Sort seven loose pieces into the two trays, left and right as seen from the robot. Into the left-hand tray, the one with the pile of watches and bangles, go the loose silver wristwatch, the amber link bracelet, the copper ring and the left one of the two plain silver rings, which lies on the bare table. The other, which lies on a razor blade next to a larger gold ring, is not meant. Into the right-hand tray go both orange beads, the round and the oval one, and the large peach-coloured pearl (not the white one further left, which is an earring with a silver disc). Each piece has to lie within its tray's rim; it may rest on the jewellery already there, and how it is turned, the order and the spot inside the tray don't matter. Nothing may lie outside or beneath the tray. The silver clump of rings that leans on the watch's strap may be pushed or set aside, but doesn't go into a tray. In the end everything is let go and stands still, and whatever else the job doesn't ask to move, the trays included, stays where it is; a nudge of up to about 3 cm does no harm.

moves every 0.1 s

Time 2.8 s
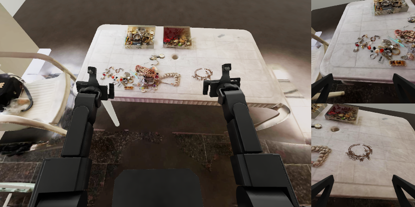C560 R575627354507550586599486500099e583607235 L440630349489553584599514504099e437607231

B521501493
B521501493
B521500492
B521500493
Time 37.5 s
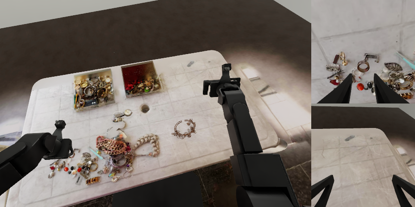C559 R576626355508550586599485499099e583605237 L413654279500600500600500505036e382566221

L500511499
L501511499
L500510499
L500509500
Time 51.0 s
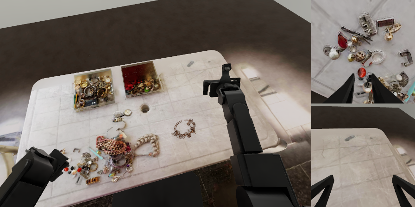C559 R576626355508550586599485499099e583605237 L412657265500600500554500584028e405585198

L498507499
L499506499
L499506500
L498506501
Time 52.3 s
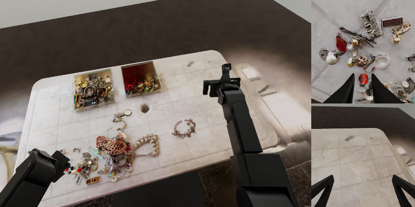C559 R576626355508550586599485499099e583605237 L412661264500600500553500585028e406586198

hold
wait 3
L500500500500500500495
L500500500500500500495
L500500500500500500491
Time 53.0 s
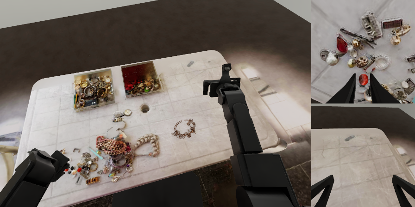C559 R576626355508550586599485499099e583605237 L411661264500600500553500585023e406586198

L500500500500500500491
L500500500500500500491
L500500500500500500493
L500500500500500500495
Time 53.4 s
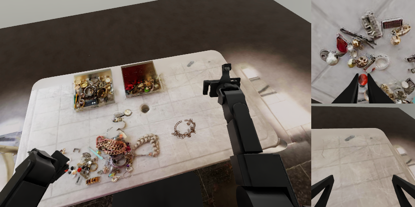C559 R576626355508550586599485499099e583605237 L411661264500600500553500585014e406586198

L500500500500500500495
L500478500500500500505
L501455500
L500460507503503501500
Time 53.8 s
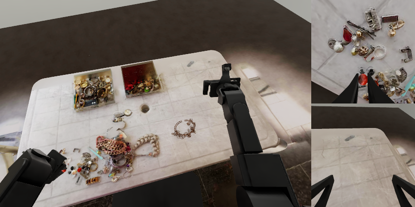C559 R576626355508550586599485499099e583605237 L412652264502600499550500586014e404584198

L497480506503504502500
L502497499
L504499498
L504499498
L503499498
L503499498
L503499498
L503499498
L503499498
L503499498
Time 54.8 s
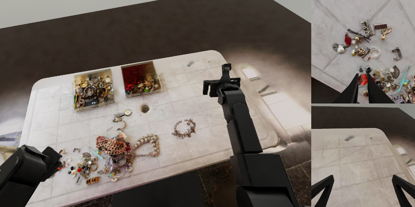C559 R576626355508550586599485499099e583605237 L411650266500600500552500586014e401582198

L503499498
L502500498
hold
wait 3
L507494512502504501500
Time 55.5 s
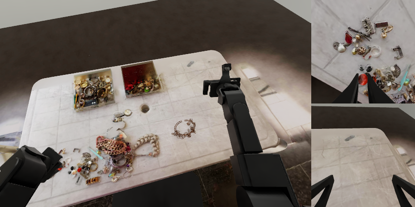C559 R576626355508550586599485499099e583605237 L411649265500600500552500585014e401582198

L514488524504508502500
L519483535505511502500
L509485529505507502500
L507487527505507503500
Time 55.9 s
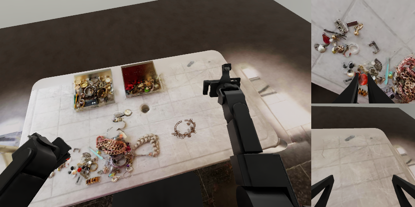C559 R576626355508550586599485499099e583605237 L418646274499600505561497579014e400583206

L511490528504508503500
L517488537505511503500
L507489529505507503500
L508493525504507502500e502504519
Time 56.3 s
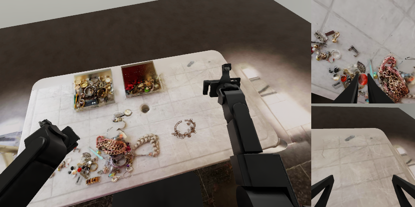C559 R576626355508550586599485499099e583605237 L423642285496599511570495571014e399585216

L511496528504508503500e504506522
L517497536505508502500
L511500525503505502500
L509503522502505502500
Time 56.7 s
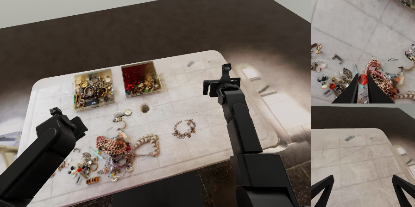C559 R576626355508550586599485499099e583605237 L429640295495598517577493563014e401587225

L511504527503507503500
L516503536504508503500
L510502525502505502500
L508504523502505503500
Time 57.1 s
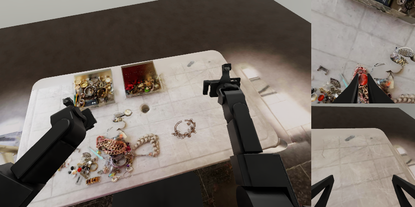C559 R576626355508550586599485499099e583605237 L435641305494597523584492554014e404589233

L509504528503507504500
L516504535504508503500
L509502526503504502500
L507504523502504502500
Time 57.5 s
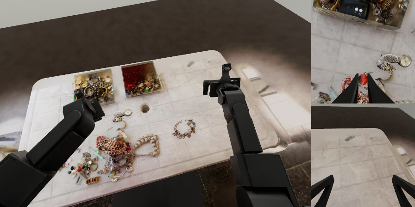C559 R576626355508550586599485499099e583605237 L441641316494596528589492545014e407590241

L509504529503507504500
L515503535504508504500
L510502526502505502500
L507504522501504502500
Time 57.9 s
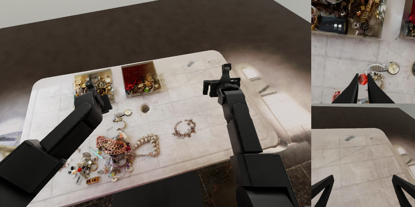C559 R576626355508550586599485499099e583605237 L446641326495594534593492536014e410591248

L508505528503506503500
L515503536504508503500
L509502525502505502500
L506504523502504503500
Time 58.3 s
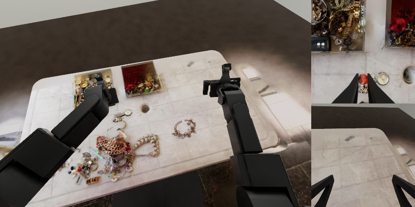C559 R576626355508550586599485499099e583605237 L452641336497592539596493526014e414591255

L508505528503506504500
L514505534503507504500
L509501526502504502500
L506503524502504503500
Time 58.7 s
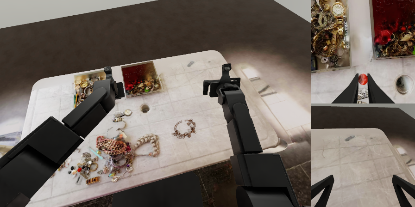C559 R576626355508550586599485499099e583605237 L458642346498590544598494516014e419590263

L508504529503507504500
L513505534503508504500
L509501526502504502500e515497517
L505507523502504503500e515497515
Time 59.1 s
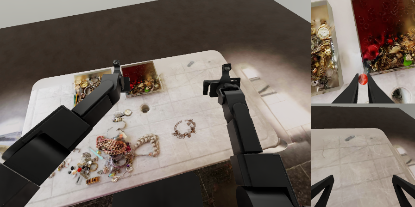C559 R576626355508550586599485499099e583605237 L465643358500587550600498503014e425588271

L507512526503505503500
L507512531502505503500
L505505525502504502500
L500511517501503503500
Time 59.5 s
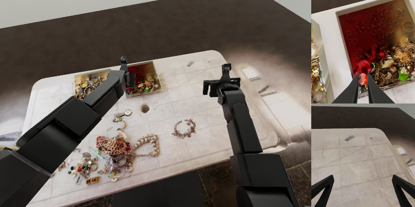C559 R576626355508550586599485499099e583605237 L469645368503584555600500494014e430586277

L499516513501503503500
L499519510499503503500
L501512511500502502500
L498508511500501502500
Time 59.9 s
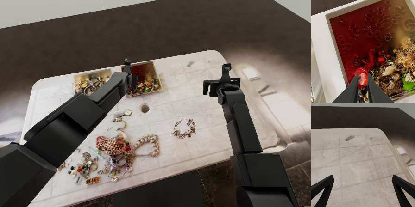C559 R576626355508550586599485499099e583605237 L471650371504583556599503489014e434585281

L496508508500501502500
L496508507
L497507507500501501500
L498506508
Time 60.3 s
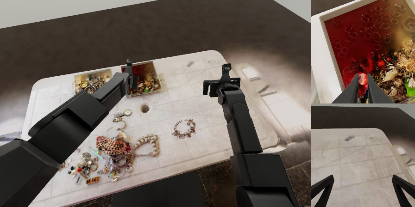C559 R576626355508550586599485499099e583605237 L472653373505582557599504486014e436584283

L497505508500500501500
L496504506
L496502503
L495501502
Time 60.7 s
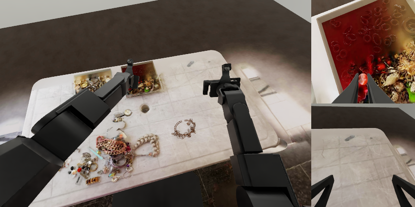C559 R576626355508550586599485499099e583605237 L473654375505582557599504485014e438583284

L495500502
L495500502
L495500502
L495500502
L495500502
L495500502
L496500502
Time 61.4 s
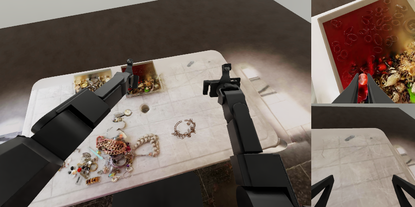C559 R576626355508550586599485499099e583605237 L472654375505582557599504486014e438583285

L497500501
L498500500
hold
hold
L500500501500501500514
